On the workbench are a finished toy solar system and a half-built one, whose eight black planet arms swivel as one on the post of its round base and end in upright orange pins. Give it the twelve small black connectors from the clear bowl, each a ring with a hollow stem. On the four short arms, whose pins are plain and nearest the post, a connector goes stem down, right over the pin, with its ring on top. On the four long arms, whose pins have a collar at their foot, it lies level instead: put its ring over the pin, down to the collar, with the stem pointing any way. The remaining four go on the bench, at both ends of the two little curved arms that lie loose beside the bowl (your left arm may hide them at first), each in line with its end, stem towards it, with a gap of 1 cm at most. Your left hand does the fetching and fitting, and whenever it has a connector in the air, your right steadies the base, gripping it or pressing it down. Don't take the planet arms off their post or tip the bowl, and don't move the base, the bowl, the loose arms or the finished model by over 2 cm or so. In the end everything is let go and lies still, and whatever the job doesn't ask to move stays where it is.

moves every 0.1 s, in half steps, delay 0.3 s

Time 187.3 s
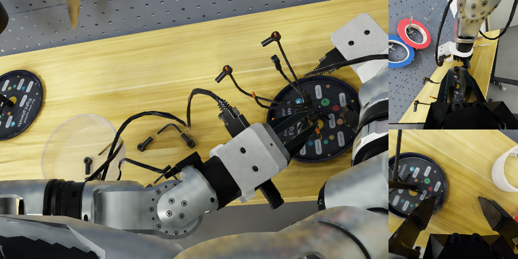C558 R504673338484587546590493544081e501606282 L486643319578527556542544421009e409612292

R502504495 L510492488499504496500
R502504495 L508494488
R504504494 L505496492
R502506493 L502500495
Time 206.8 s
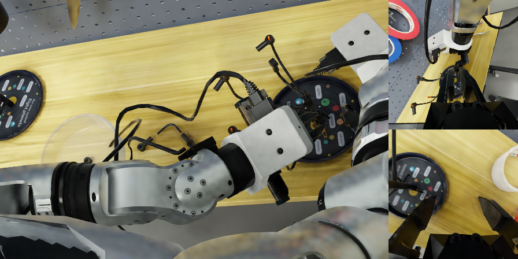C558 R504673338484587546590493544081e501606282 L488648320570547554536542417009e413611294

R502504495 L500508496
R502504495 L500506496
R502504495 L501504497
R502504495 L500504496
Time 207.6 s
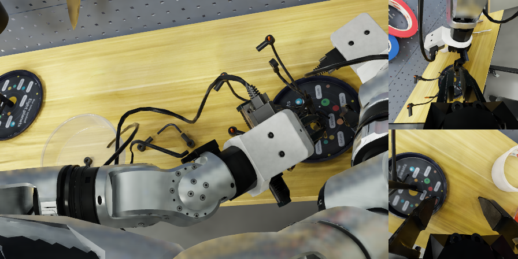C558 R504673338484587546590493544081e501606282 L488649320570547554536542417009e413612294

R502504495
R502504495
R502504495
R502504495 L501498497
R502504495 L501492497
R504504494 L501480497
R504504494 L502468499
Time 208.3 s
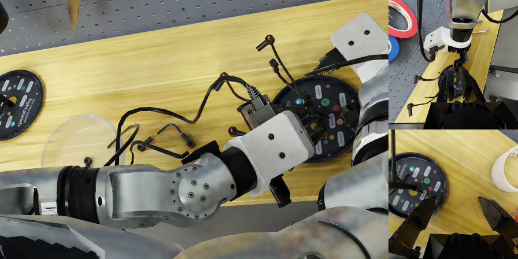C558 R504673338484587546590493544081e501606282 L488649320570546554536543417009e413612294

R502504495 L504456500
R502506493 L503452503504494499500
R504504494 L506462498506492498500
R504504494 L507472497506492498500
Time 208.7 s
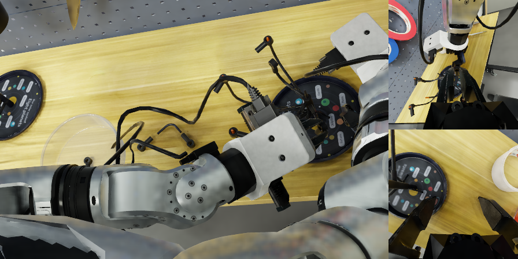C558 R504673338484587546590493544081e501606282 L488646318571548552534542416009e413611294

R504504494 L507484497504494499500
R502504495 L504492500
R502504495 L501500504500498500500
R504504494 L500502504499500498500
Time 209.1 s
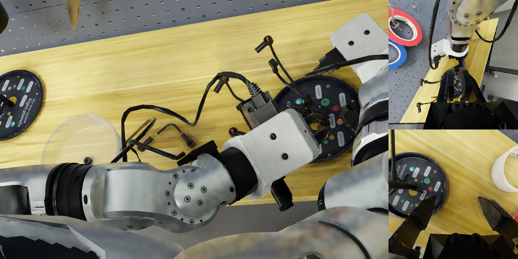C558 R504673338484587546590493544081e501606282 L490641316570546555536544417009e414611294

R504504494 L500502506
R502504495 L500502506499500498500
R504504494 L498500507
R504506494 L500496506
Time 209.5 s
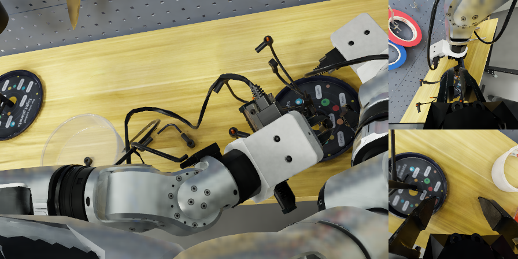C558 R504673338484587546590493544081e501606282 L490641316570547554536543417009e415612294

R502504495 L498496507
R504504494 L500496506
R504504494 L500496506
R502504495 L500496504
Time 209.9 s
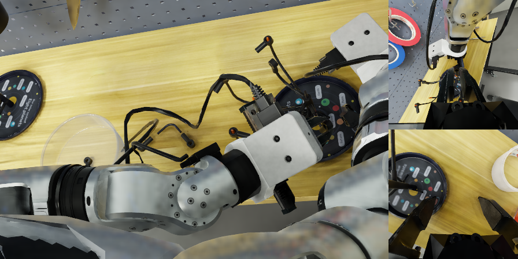C558 R504673338484587546589493544081e501606282 L490642316570547554535543417009e415611294

R504504494 L500498504
R502504495
R502504495
R502504495
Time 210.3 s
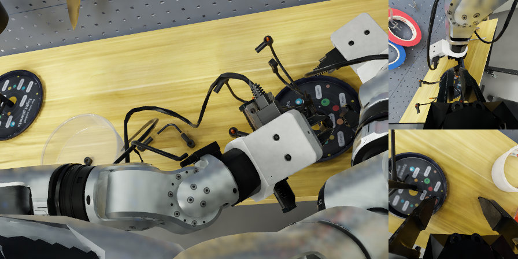C558 R504673338484587546590493544081e501606282 L490642316570547554536543417009e415611294

R504504494
R502506493
R502504495 L497500503504502494500
R504504494 L496500506507504489500
R504504494 L496500506512508481500
R502504495 L498500505514510475500
R502504495 L497500503511508479500
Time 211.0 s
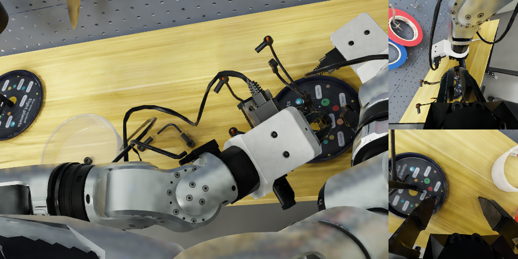C558 R504673338484587546590493544081e501606282 L489641318571544555537543418009e414611294

R502504495 L500500500508508482500
R502504495 L498502501506506483500
R504504494 L498506501504506488500
R502506493 L499506498502504495500
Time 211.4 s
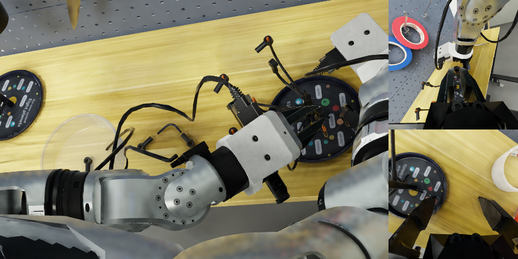C558 R504673338484587546590493544081e501606282 L489641320578531555540544419009e410611294

R502504495 L500508496
R504504494 L500510494
R503506492 L502510493
R502504495 L502510493498504501500
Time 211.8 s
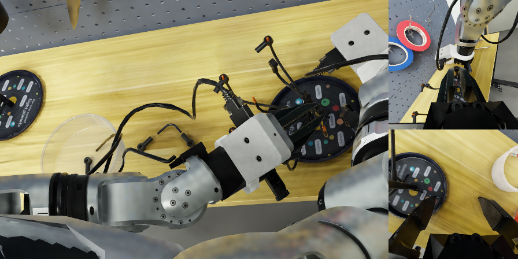C558 R504673338484587546590493544081e501606282 L488642321580525555541543420009e410612293

R502504495 L502510493
R503506492 L502510493
R502504495 L500510494
R502504495 L501510491
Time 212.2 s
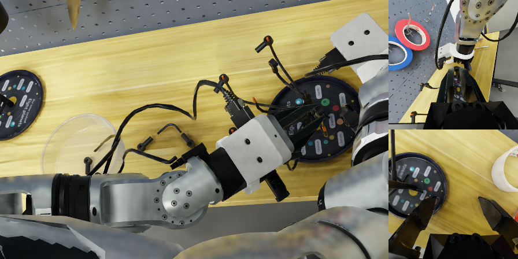C558 R504673338484587546590493544081e501606282 L488643321580526554541543419009e410612293

R504504494 L501510491
R502504495 L502510493
R502504495 L503510492
R502504495 L502510493
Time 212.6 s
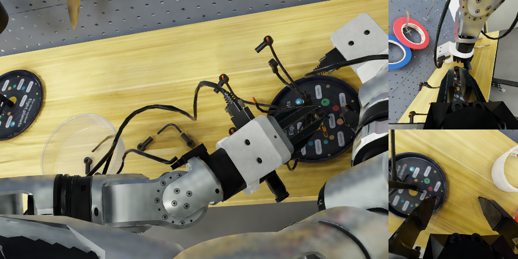C558 R504673338484587546590493544081e501606282 L488644321580526554541543419009e411612293

R502504495 L501510491
R504504494 L501510491
R504504494 L501512491
R502504495 L502512493
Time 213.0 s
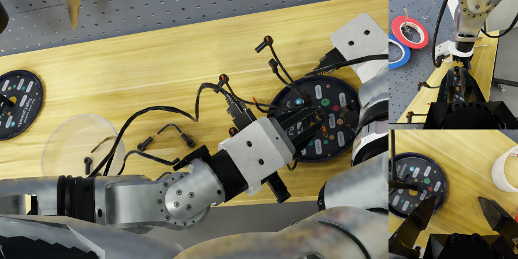C558 R504673338484587546590493544081e501606282 L488645321580526554541543419009e411612292

R502504495 L502516493
R504504494 L501518491
R504504494 L501516491
R502504495 L501514491
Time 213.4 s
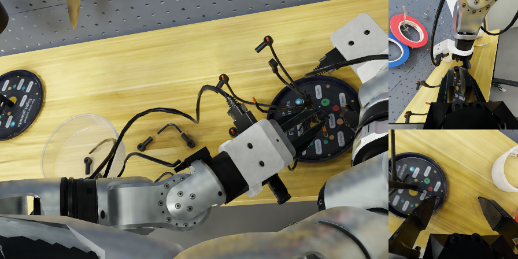C558 R504673338484587546590493544081e501606282 L488646321580526554541543419009e412613292

R502506493 L501514491
R502504495 L501510491
R504504494 L501508491
R502504493 L503506490
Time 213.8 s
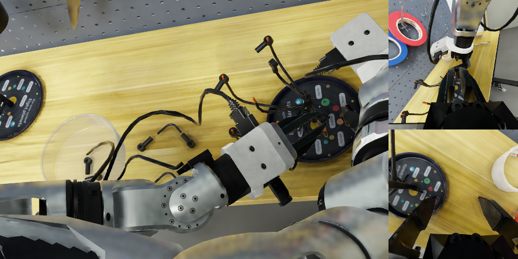C558 R504673338484587546590493544081e501606282 L488648321580525554541543419009e412613291

R502504495 L501506491
R502504495 L501504491
R503506492 L503504490
R502506495 L502502493
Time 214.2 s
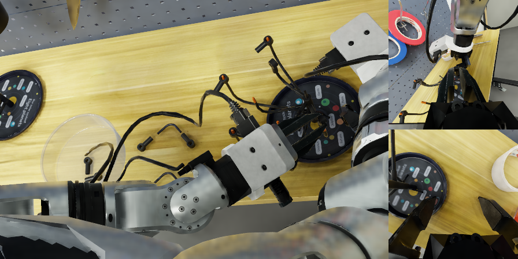C558 R504673338484587546590493544081e501606282 L488649321580526554541543419009e413613291

R502504495 L500502496
R504506494 L500502496
R502504495
R504504494
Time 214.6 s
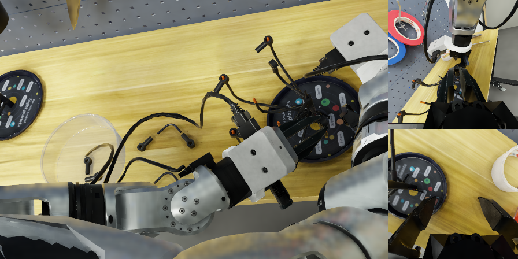C558 R504673338484587546589493544081e501606282 L488649320580526554540543419009e413613291

R504504494 L499498498
R502504493 L499492498
R502504493 L499480498
R502504495 L502468499
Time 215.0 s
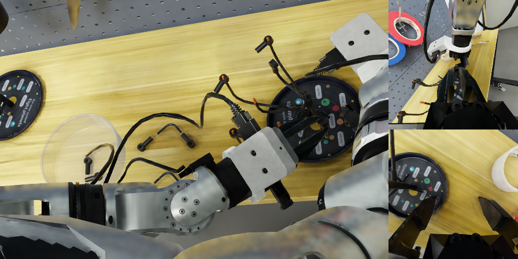C558 R504673338484587546589493544081e501606282 L488649320581526554540543419009e413613291

R504506494 L506458498
R504506494 L506454498501494497500
R502504495 L505462496503492497500
R504504494 L504470494503490497500
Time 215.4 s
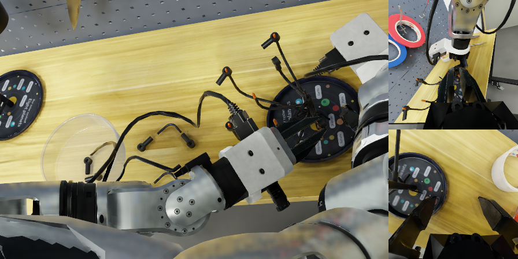C558 R504673338484587546590493544081e501606282 L488645318581527552538543418009e411613292

R504504494 L503486497502494499500
R502504495 L503492497
R502504495 L502498499
R504504494 L501500502501502497500
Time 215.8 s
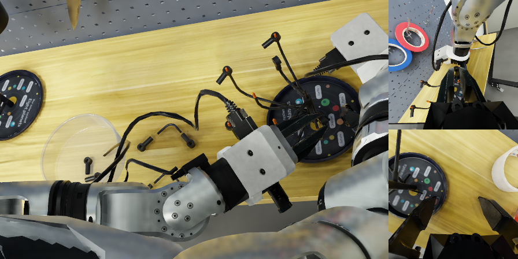C558 R504673338484587546589493544081e501606282 L489641317579526555542543420009e410612292

R502504495
R502504495 L500500504
R504504494 L500498506
R502504495 L500498506
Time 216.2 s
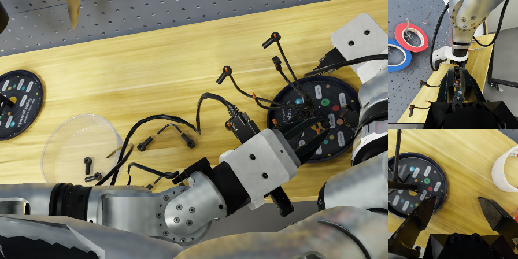C558 R504673338484587546590493544081e501606282 L489642316580526554541543419009e410613291

R502504495 L500496506
R504504494 L501494504
R502504495 L501496504
R502504495 L501496504
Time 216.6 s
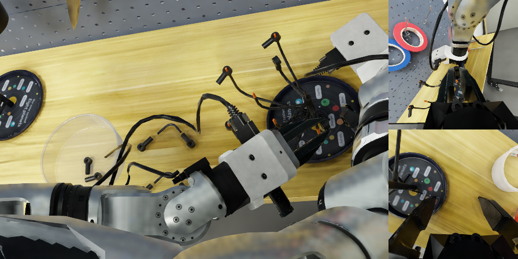C558 R504673338484587546590493544081e501606282 L489642316580526554541543419009e410613291

R502504495 L500496504
R504504494 L500498504
R504504494
R502504495
R502504495
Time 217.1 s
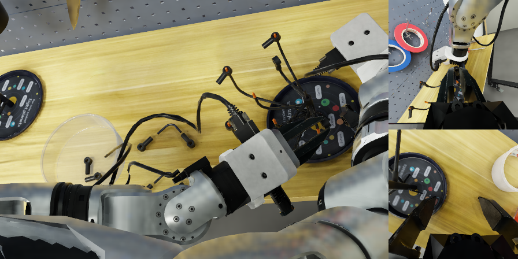C558 R504673338484587546590493544081e501606282 L489641317580525554541543420009e410612292

R504504494
R504504494 L497502503497500508500
R504504494 L495502504496498512500
R502504495 L491504505489496521500
R502504495 L488506507487494527500
R504504494 L488506507487496522500
R504504494 L489508504488496519500
R502504495 L491508504487496518500
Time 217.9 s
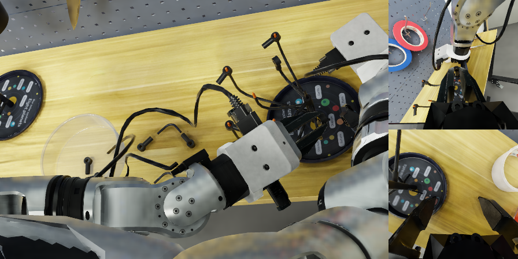C558 R504673338484587546590493544081e501606282 L488641318576535555538544419009e410612293

R502504495 L494508502490496512500
R502504495 L497506499493498505500
R504504494 L499506498
R502504495 L499508498
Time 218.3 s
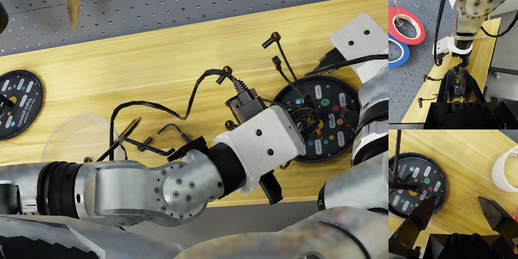C558 R504673338484587546590493544081e501606282 L487642319570546554536543417009e411611295

R502504495 L499508498
R504504494 L501508497498502501500
R504506494 L500508496
R502506495 L500508496
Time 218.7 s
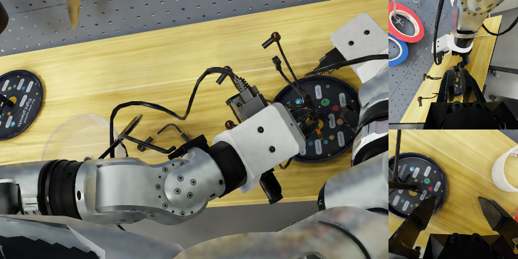C558 R504673338484587546590493544081e501606282 L487643320570546555536543417009e411611295

R504504494 L501506497
R504504494 L500508496
R502504493 L500508496
R504504494 L500508496
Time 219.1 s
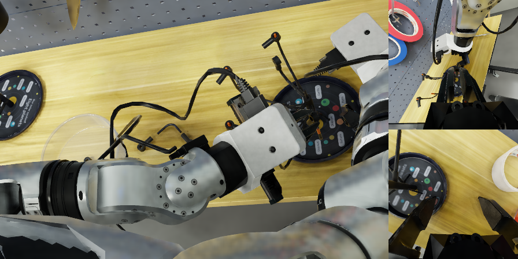C558 R504673338484587546589494544081e501606282 L487644320570547554536543417009e412611295

R502504495 L500508496
R502506495 L500508496
R504504494 L500508496
R504504494 L500508496
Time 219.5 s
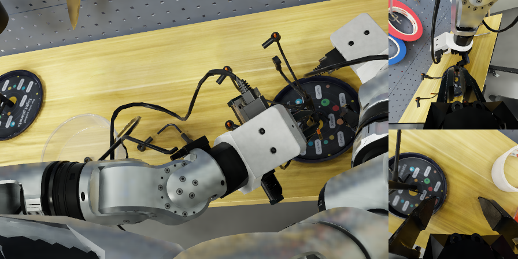C558 R504673338484587546590493544081e501606282 L487645320570546554536543417009e412611295

R504504494 L500510496
R504504494 L500512496
R504504494 L500516494
R502504495 L500518494
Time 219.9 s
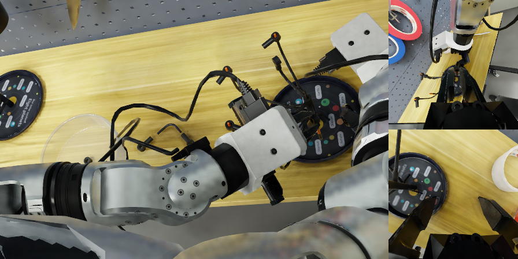C558 R504673338484587546589493544081e501606282 L486646320570546554536543417009e412611295

R502504495 L502516495
R504504494 L500514496
R502504495 L500512496
R502504495 L500508496
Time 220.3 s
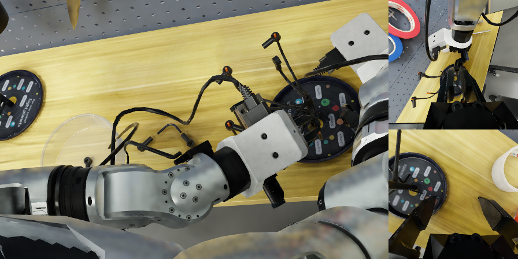C558 R504673338484587546590493544081e501606282 L486648320570546554536543417009e412611294

R504504494 L500506496
R504504494 L500504494
R502504495 L502504493
R504504494 L500504496
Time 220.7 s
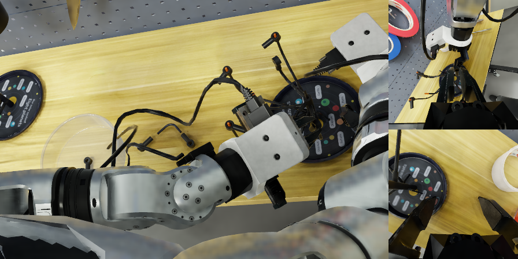C558 R504673338484587546590493544081e501606282 L486649320570546554536543417009e412612294

R504504494 L500502496
R502504495 L500502496
R502504495 L500502496
R504504494 L500502496
R504504494
R504504494 L499504498
R504504494 L499504498
R502504495 L501506497
R502504495 L499508498
R504504494 L500500500
R504504494 L500500500500500500500
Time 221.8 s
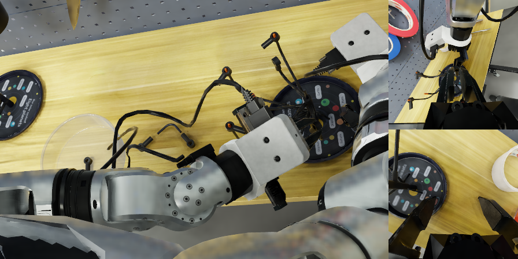C558 R504673338484587546590493544081e501606282 L487649319570546554536543417009e412612293

R504504494
R504504494
R504504494
R504504494
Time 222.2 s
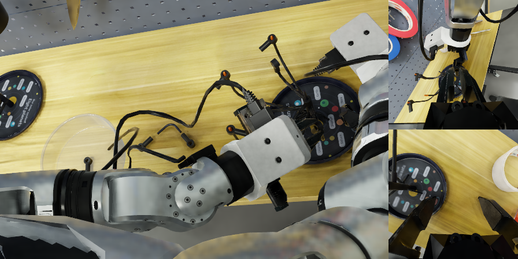C558 R503673338484587546589494544081e501606282 L487649319570546554536543417009e413612293

R504504494
R504504494 L498494501
R504504494 L499488503
R504504494 L501474502497500497500
R504504494 L501462504495500493500
R504504494 L500458511492500484500
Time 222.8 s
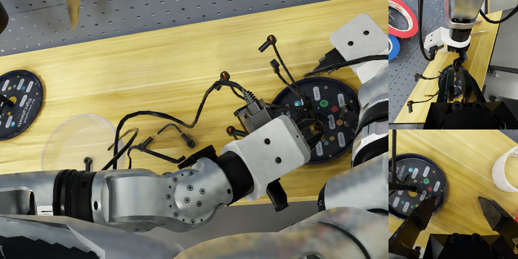C558 R503673338484587546589493544081e501606282 L487649319571546554535543417009e412612294

R504504494 L501458513486502475500
R504504494 L503464514480504465500
R504504494 L505470513479504461500
R504504494 L503476514483506460500
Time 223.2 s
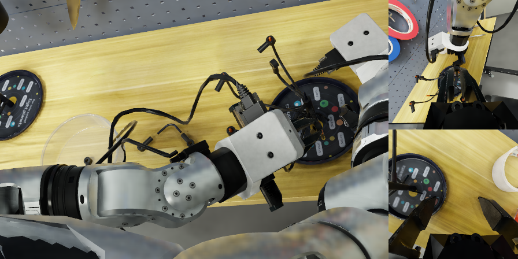C558 R503673338484587546589493544081e501606282 L487645318574546550535536414009e410611294

R504504494 L501478515488506464500
R504504494 L499484515494504472500
R504504494 L499490515497504480500
R504504494 L497496516498502488500
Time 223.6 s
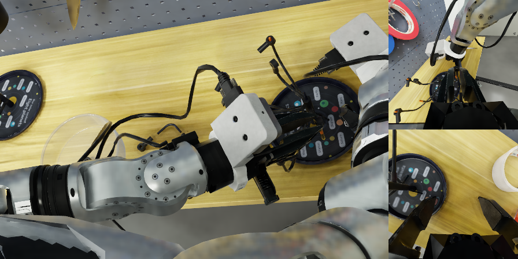C558 R503673338484587546589493544081e501606282 L488642318586534539536515408009e407611293

R504504494 L499498513500502494500
R504504494 L498498511
R504504494 L498496511
R504504494 L499494513
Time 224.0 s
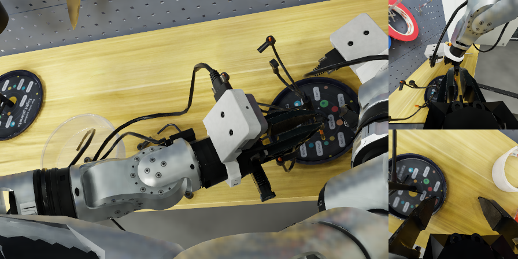C558 R503673338484587546589493544081e501606282 L488642318589528535534510406009e406611292

R504504494 L500494511
R504504494 L498492511
R504504494 L500492511
R504504494 L499494509
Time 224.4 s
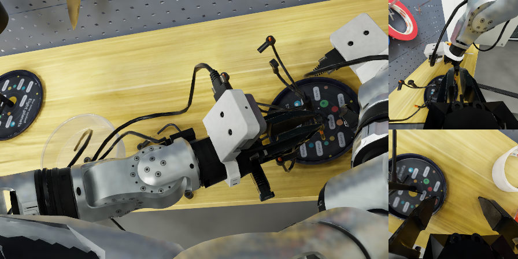C558 R503673338484587546589493544081e501606282 L488643318590528534533509406009e406611292

R504504494 L500498504
R504504494
R504504494
R504504494
